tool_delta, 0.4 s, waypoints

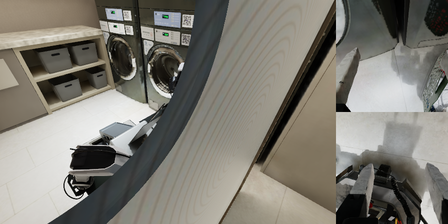R -21 724 365, 32 95 0, -57 19 -80, 60. L 145 690 1223, 61 61 51, 58 9 -81, 100. Camera 1182, 0 59 81, 100 0 0

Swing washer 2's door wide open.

R500500500500500500501 L561417440518550481499
